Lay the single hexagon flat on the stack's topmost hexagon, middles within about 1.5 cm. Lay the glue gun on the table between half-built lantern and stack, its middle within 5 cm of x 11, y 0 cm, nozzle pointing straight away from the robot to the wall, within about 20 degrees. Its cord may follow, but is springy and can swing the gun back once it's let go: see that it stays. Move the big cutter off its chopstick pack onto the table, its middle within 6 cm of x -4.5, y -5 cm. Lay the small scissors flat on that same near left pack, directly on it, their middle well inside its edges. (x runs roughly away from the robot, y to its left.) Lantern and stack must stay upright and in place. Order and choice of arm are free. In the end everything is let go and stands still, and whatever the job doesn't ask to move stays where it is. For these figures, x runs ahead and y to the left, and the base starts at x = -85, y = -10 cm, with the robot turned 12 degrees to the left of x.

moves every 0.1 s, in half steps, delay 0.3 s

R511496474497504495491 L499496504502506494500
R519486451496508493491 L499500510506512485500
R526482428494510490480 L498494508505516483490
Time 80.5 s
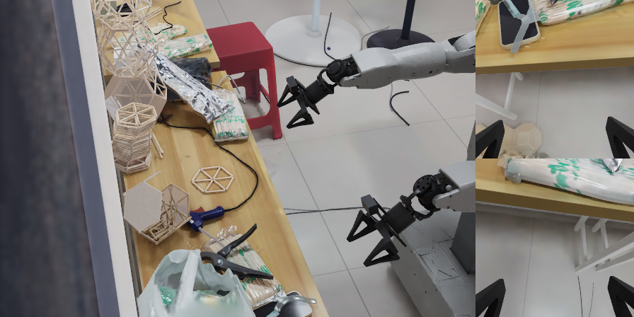C539 R532795666424564490473483595089e680759692 L566786517425559471474514596090e710759565 E500542

R528482420492508490485 L495488505503516482490
R524480428492510490492 L496490507503514482495
R513480454495508495500 L498496506503510488500
R513482452495508495485 L498496506505510489494
R520482443494508492485 L501498511507514483494
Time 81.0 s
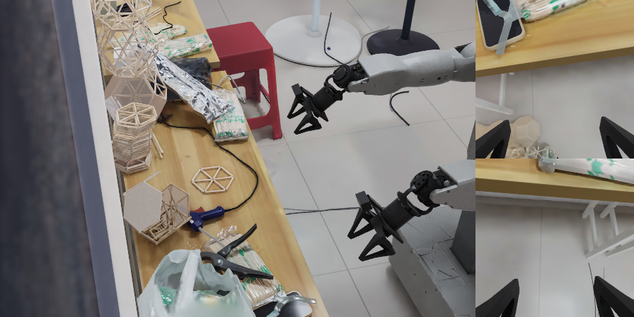C539 R539794652431572493479489597064e683759681 L565784520430569482489514598079e708757556 E500542

R524480434494510490492e508456448 L501496511505516481500
R517478445493506494500e500462475 L499488498502508486500
R516476448494506492485 L502484494502508486493
R515472459498512491485e489494495 L503486505505512483493e490394290
R523474440494512490492e470514533 L503490511506518479500e477380264
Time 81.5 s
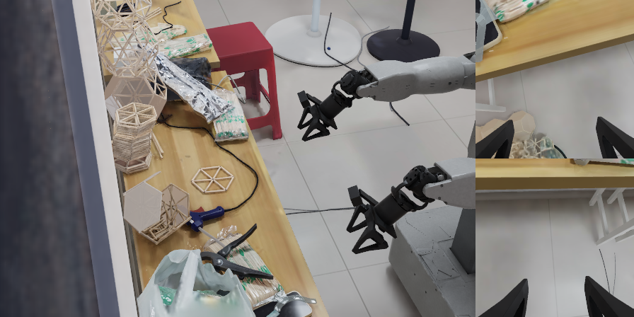C539 R546793636436577493483495598049e685756669 L563782522436576492502512599072e705751543 E500542

R515480438493502494500 L506488485499512479500e473384286
R504488478501502496490 L510488480500514475494e460370295
R504490485501504496490e468512533 L513490476501516473494e454368311
R509490467497498495494e472510526 L516496478502516471500e453374336
R502488478499500498500 L517496469501512473500e454386363
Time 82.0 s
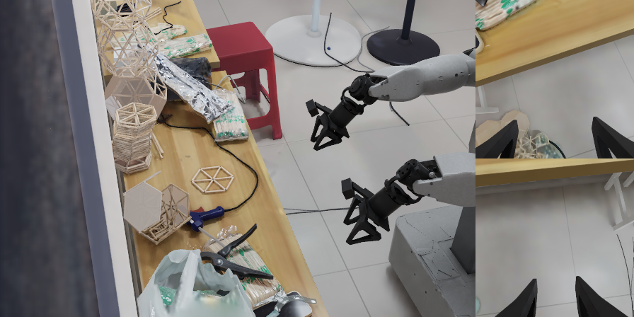C539 R551790626442581497491497600029e682753669 L561779528439579501510507599062e702738523 E500542

R496490491 L512492464498508479500e461402392
R501492482499502498500e485508502 L506490462498506485500e468422421
R499494487e483508510 L502492471498504491500e475446446
R494492492500496500500 L495490480497502495496
R492494500500494500500 L496496493500504494500
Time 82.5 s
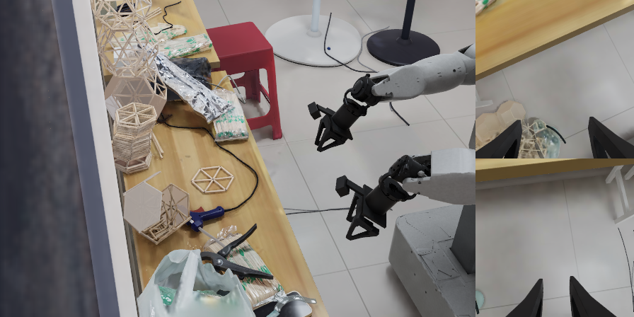C539 R555789619446584496491499600023e679754673 L563779529452587508521502598059e695722503 E500542

R497496497501492498500e464508548 L500504508503508490500e473472476
R497494495502490499500e459508551 L502506507503508488500e472464472
R490492506502494501500 L495494495502504494500
R487492509 L487484480
R492496506 L496498491e494494492
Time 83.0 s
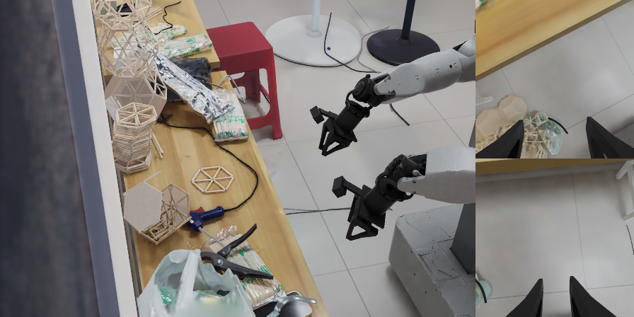C539 R557788614449586491484501599023e675754677 L565780530459590513527498596055e691713496 E500542

R493496502 L508514502e497500495
R493496502 L507512506
R493496502 L502508501
R495498503 L501508502
L503508503
